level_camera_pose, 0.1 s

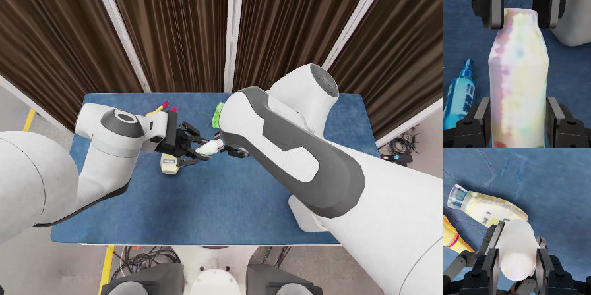R 5 598 260, -51 86 3, 30 21 -93, 26. L -44 659 260, 82 58 -1, 0 -1 -100, 35. Camera 854, 1 93 38, 100 -1 0
R501649315449586503530521407026 L489665315582558499500499400035

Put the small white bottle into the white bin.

R502649315449586504529521407000 L490665315582557499499499400000
